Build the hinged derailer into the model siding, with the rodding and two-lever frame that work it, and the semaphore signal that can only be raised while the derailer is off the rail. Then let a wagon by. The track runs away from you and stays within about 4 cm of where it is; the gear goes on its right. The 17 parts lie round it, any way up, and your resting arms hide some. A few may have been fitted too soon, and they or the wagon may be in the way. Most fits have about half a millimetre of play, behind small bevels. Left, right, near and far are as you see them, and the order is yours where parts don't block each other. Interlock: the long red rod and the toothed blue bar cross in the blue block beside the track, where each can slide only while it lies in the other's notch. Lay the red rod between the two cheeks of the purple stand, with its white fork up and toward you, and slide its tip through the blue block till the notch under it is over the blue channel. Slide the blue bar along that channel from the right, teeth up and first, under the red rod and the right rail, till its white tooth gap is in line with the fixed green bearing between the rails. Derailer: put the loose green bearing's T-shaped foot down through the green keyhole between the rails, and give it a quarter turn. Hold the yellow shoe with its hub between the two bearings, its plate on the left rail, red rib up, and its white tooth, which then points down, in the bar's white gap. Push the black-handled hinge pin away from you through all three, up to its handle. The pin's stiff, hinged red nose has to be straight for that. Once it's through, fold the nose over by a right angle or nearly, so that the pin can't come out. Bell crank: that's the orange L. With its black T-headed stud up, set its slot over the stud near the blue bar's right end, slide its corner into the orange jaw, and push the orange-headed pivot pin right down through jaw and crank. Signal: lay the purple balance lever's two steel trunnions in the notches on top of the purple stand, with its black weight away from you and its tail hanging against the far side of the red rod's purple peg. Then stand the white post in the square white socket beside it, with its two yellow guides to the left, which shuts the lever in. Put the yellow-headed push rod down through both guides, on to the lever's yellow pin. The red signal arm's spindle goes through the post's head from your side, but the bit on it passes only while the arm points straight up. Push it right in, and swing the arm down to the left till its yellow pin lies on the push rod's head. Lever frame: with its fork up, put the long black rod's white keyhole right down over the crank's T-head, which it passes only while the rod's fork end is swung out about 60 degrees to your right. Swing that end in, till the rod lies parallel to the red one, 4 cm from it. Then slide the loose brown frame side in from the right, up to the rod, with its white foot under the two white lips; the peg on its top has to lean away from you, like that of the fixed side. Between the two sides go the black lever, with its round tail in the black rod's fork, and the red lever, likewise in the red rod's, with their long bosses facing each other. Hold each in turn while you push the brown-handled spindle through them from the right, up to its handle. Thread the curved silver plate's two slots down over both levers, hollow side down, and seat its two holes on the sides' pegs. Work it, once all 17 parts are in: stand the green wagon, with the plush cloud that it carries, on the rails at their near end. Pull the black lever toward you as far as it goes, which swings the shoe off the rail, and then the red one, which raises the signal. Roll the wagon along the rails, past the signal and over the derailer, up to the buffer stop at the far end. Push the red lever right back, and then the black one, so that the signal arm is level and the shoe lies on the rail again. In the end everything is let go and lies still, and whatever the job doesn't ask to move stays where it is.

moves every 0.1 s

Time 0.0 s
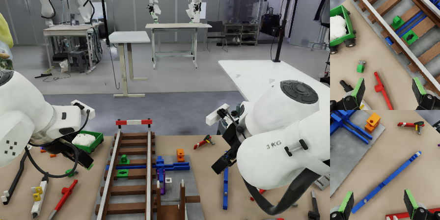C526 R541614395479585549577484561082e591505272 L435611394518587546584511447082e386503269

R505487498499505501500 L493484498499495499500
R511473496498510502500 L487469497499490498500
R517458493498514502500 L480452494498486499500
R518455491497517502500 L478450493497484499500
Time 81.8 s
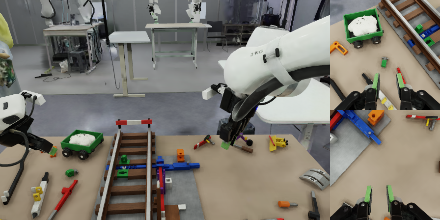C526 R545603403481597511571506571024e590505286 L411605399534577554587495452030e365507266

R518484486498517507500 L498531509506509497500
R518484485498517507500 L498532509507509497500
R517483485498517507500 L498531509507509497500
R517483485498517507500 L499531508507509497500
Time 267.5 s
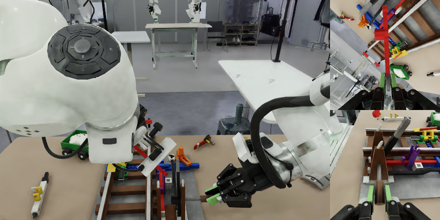C526 R524618366414550496495499600017e596505281 L475576371498573568433550444008e377504266

L517490501504512513492
L517492501504512513492
L517492501504512514492
L517493501504512514492
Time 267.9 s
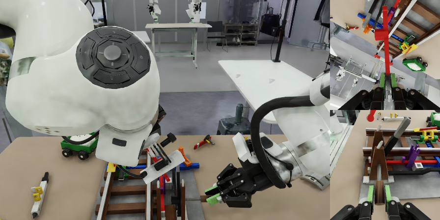C526 R524618366414550496495499600017e596505281 L483574371497569572415537462008e381503270

L517492501504512514492
L517492501504512514492
L516492501504511514492
L517493501504511515492
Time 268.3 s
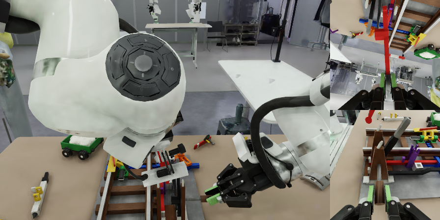C526 R524618366414550496495499600017e596505281 L490571372497565576404518480008e386503273

L517492500504511515492
L515496500503510513492
L513501501503509512492
L507516502502505507492
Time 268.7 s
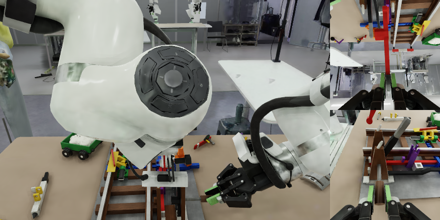C526 R524618366414550496495499600017e596505281 L496572372496561579400500494008e391503275

L504528501
L500520500
L500515501
L499513501
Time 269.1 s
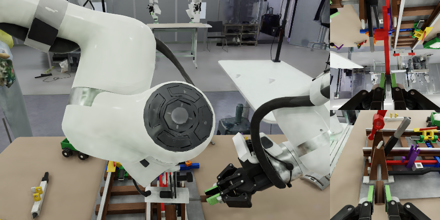C526 R524618366414550496495499600017e596505281 L497581372495561579400499495008e394503277

L499520500
L500513501
L500507501
L500507500
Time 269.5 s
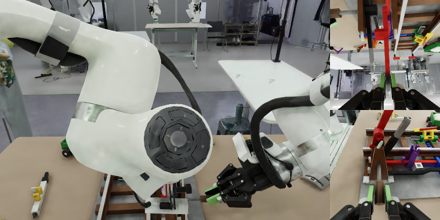C526 R524618366414550496495499600017e596505281 L496587372495561579400499495008e396503279

L500509500
L500507501
L500505501
L500506500
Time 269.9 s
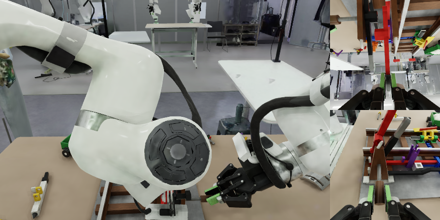C526 R524618366414550496495499600017e596505281 L497590372495561579400499495008e397503280

L500506500
L500504501
hold
hold
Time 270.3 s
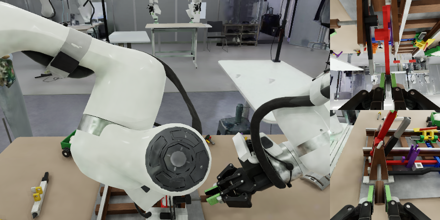C526 R524618366414550496495499600017e596505281 L497592372496561579400499495008e398503280

hold
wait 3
L498501500
L496503500499500500492
L495504500
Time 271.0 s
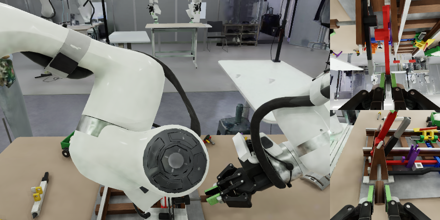C526 R524618366414550496495499600017e596505281 L496592372496561579400500495008e398503280

L495504500
L496505500
L497505500
L499505500
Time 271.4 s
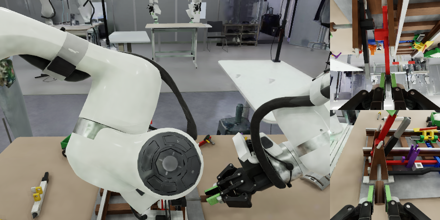C526 R524618366414550496495499600017e596505281 L495594372496562579400500495008e397503280

L500505500
L500507500
L500507500
L500504500
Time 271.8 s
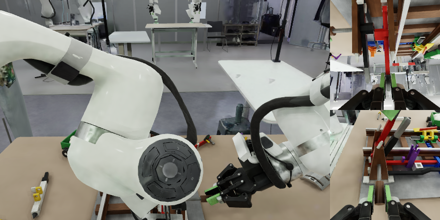C526 R524618366414550496495499600017e596505281 L495596372496562579400500495008e398503280

hold
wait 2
L500502500
L500504501
L500506501
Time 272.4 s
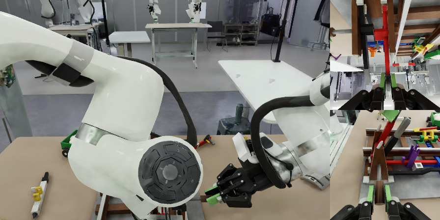C526 R524618366414550496495499600017e596505281 L495597372496561579400500495008e399504281

L500506500
L500505500
L500505500
L500504500
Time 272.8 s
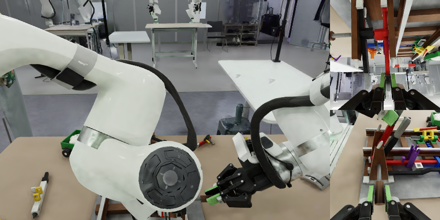C526 R524618366414550496495499600017e596505281 L495599372496562579400500495008e399504281

L500503500
L500500500
L500500500
R499499500
R497499500
R496500500
R494500500
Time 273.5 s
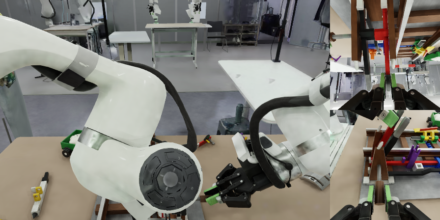C526 R523618366414550496495499600017e596505281 L495599372496562579400500495008e400504281

R494500500
R494500500
R495500500
R494500500
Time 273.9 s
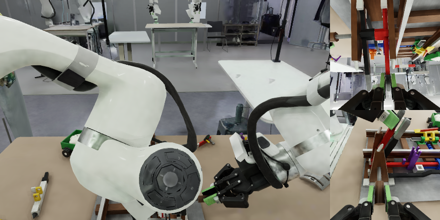C526 R522618366414550496495499600017e595505281 L495599372496562579400500495008e400504281

R495500500
R496500500
hold
hold
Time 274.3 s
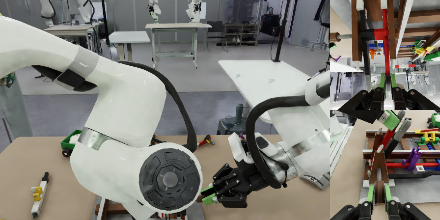C526 R521618365414550496495499600017e595505281 L495599372496562579400500495008e400504281

hold
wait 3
R497500500
R494500500
R492500500
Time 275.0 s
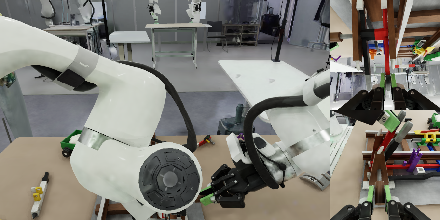C526 R519618365414550496495499600017e595505281 L495599372496562579400500495008e400504281

R493500500
R495500500
R496500500
R495500500
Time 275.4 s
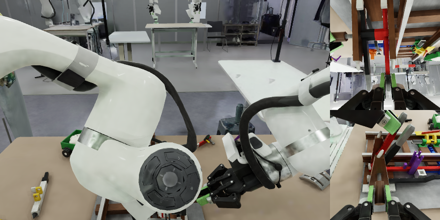C526 R517618365414550496495499600017e594505282 L495599372496562579400500495008e400504281

R495500500
R496500500
R496500500
R497500500
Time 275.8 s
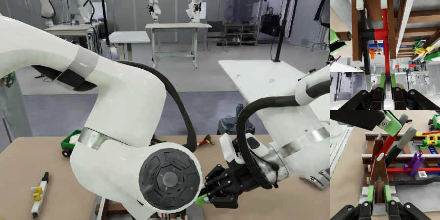C526 R516618365414550496495499600017e594505282 L495599372496562579400500495008e400504281

hold
hold
hold
R497500500
R497500500
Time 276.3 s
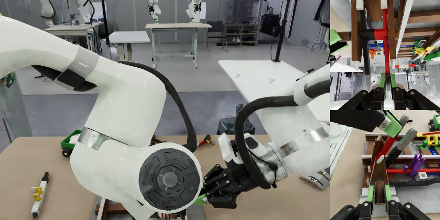C526 R515618365414550496495499600017e593505282 L495599372496562579400500495008e400504281

R497500500
R496500500
R496500500
R496500500
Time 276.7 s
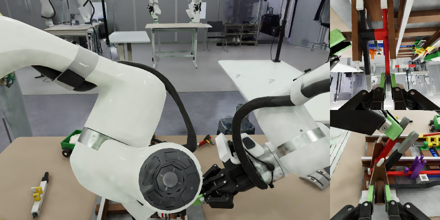C526 R513618365414550496495499600017e593505283 L495599372496562579400500495008e400504281

hold
hold
hold
hold
R500500500500500499514 L500500500500499500514
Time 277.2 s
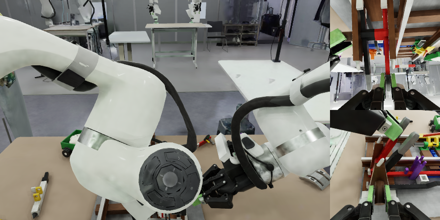C526 R513618365414550496495499600017e593505283 L495599372496562579400500495008e400504281

R500500500500500499512 L500500500500499500512
R500500500500500500512 L500500500500500500512
R502501500 L500503499
R511497500 L499499492
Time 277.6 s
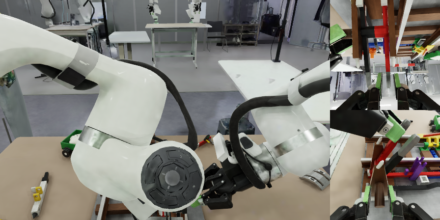C526 R512618365414551496495499600029e593505282 L495598372495561579400500494020e399504281

R519492500 L500493485
R524487500 L500490480
R523487498 L499491480
R513495498 L499498489
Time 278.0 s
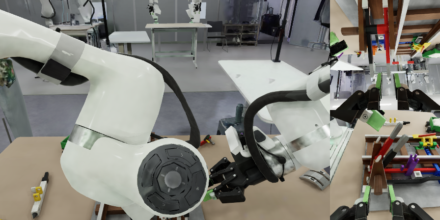C526 R519614366414550497496499600029e596505278 L495593366496561579400500495020e396503278

R506500498 L499503496
R502502498 L499506500
R503501499 L500505499
R503500499 L501504499
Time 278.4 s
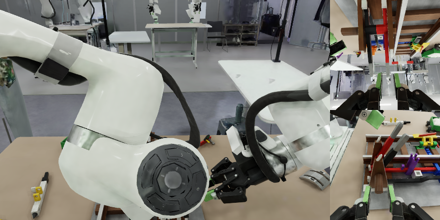C526 R520614366414550496495499600029e597505278 L495593365495561579400500494020e396503278

R503500499 L501504499
R503500499 L501504499
R503500499 L500504499
R503500499 L500504499
R502500499 L500504499
L500504499
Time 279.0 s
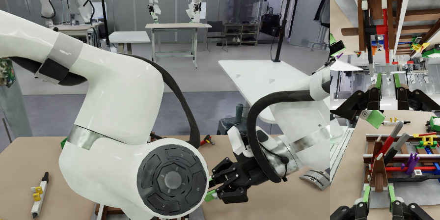C526 R520614366414550496495499600029e597505278 L495593365495561579400500494020e396503278

L500504499
L500503499
L500503499
L500502500
L500502500
L500502500
hold
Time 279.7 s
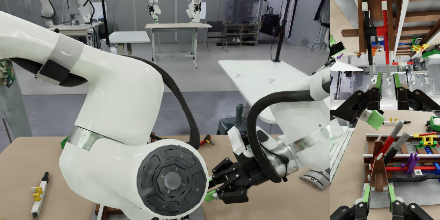C526 R520614366414550496495499600029e597505278 L495594365496562579400500495020e396503278

hold
hold
hold
R510502504497501496540 L494499502499496494500
R520503508494502492540 L489497503497493489500
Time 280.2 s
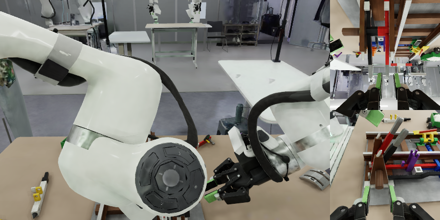C526 R523615366416553496496502600035e597505278 L494594366496563578401506490020e395503277

R529503513492504490540 L484496504497492486500
R530503513491504489540 L482495504497491485500
R531505513491504488535 L482498504496490485500
R531504514491504488527 L483498504496489485500
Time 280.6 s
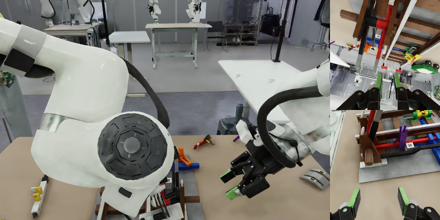C526 R536616372425566494504515599068e597505278 L487592368499567574407527475020e388503274

R531505514492505489519 L484497504496490485500
R531505514492505489511 L484498503496490486500
R531505514492505488500 L482497504496489486500
R530504514492505488500 L482497505496489486500
